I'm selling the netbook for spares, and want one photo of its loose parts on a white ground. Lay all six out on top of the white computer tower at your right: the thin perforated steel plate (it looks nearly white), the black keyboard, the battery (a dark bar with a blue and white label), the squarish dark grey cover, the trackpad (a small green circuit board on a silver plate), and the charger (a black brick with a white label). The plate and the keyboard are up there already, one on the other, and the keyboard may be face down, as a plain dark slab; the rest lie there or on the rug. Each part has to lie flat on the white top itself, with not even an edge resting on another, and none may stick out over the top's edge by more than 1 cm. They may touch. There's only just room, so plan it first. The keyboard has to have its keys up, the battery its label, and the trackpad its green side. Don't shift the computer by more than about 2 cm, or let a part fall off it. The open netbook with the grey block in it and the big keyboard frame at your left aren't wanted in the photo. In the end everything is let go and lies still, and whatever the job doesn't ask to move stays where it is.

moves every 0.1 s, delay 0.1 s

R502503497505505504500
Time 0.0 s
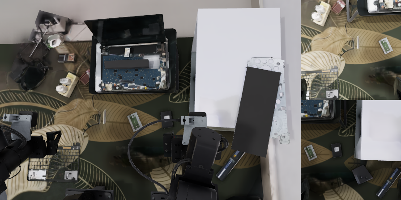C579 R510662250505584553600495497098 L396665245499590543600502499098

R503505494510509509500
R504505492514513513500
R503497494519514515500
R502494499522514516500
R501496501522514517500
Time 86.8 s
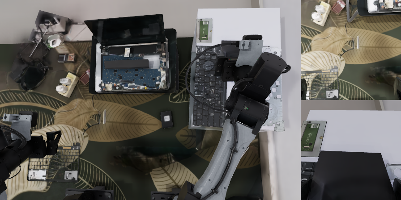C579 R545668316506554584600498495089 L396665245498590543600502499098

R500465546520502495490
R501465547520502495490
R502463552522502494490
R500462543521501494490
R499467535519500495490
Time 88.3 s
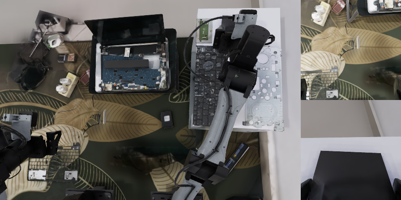C579 R548676335513548587599495488089 L396665245498590543600502499098

R495479512510497499490
R495479512510497499490
R495479512510497499490
R495478512510497499490
R495479512510497499490
R495479511509498499490
R496480508508498499490
R498481506507499498490
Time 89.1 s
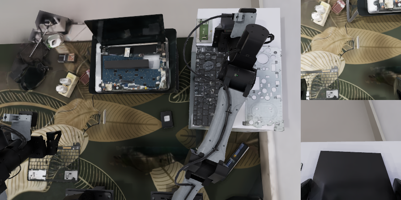C579 R546675337511545589599496490088 L396665245498590543600502499098

R501483503506500498490
R503486501505500498490
R502489499503500499490
R502492498
R502495497
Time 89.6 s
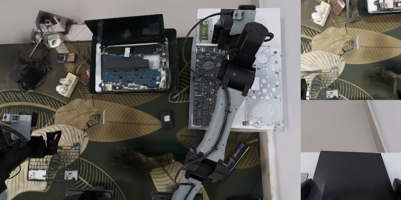C579 R546672339510541591599496491088 L396665245498590543600502499098

R502495497
R502495497
R501495497
R501495497
R500495497
R500495498
R499496498
R499496498
R499498498
R500498498
R500498498
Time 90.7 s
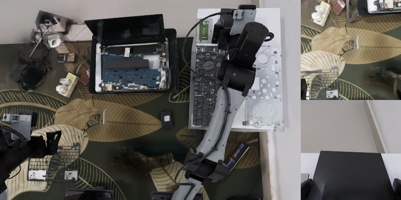C579 R546671339510541591599496491088 L396665245498590543600502499098

hold
hold
R500502500
R500504501
R500504501
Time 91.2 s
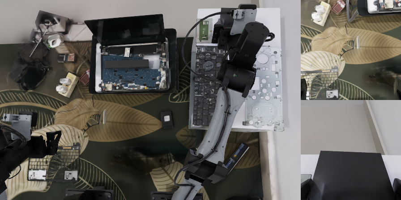C579 R546670338511541591599495491088 L396665245498590543600502499098

R500504501
R501508501
R501511501498501500490
R500514501497500501490
R501514501497500501490
R501513501497501501490
R501516501496500501490
R501519502496500501490
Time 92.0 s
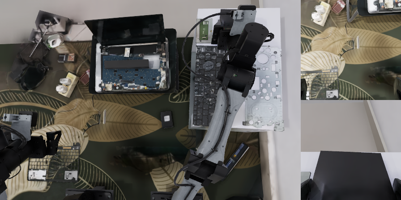C579 R546671338510542590599496491088 L396665245498590543600502499098

R502519502496501501490
R501520503496500501490
R501523503495500501490
R502524502495501501490
R501523503495501501490
